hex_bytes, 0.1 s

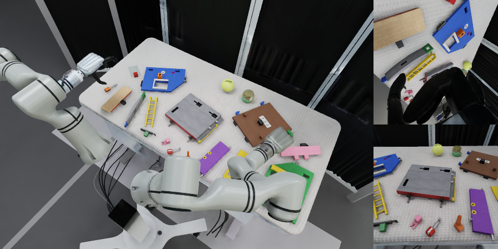R 339 868 499, -21 80 57, 78 -22 59, 34, tips -17 94 113, -33 123 135, -29 87 77, -41 86 60, -60 81 54. L -349 789 807, 70 71 8, 50 -56 67, 102, tips 24 68 134, 41 158 139, 36 84 80, 48 85 63, 64 81 53. Camera 976, 0 83 55, 100 0 0

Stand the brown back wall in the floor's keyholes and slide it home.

84582783C813814819B07800800800800800800800800800800800800800800800800800800800800800000800800800800800800800800800800800800800800800
